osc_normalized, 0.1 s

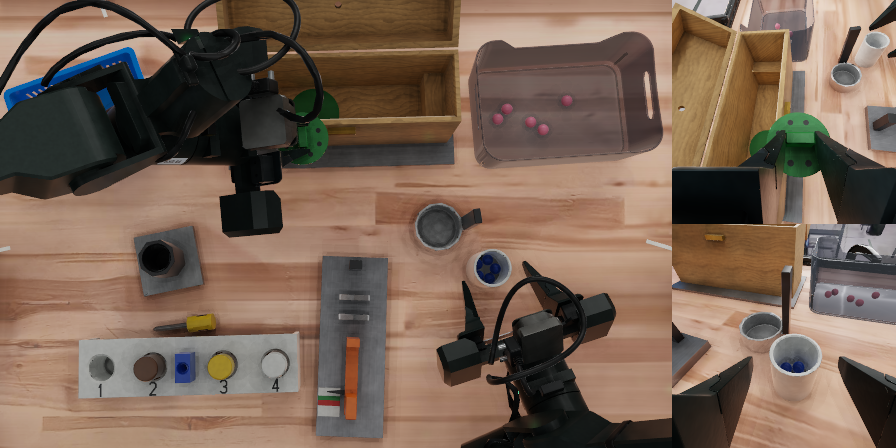R 22 -176 49, 86 27 -44, 30 -95 0, 66. L 164 41 145, 13 -67 -73, -99 -9 -10, 22. Camera 2 1 858, 11 0 -99, 0 -100 0

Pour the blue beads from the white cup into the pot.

[0.007, 0.003, -0.007, 0.000, 0.000, 0.000, -0.64, 0.000, 0.000, 0.000, 0.000, 0.000, 0.000, 1.00]
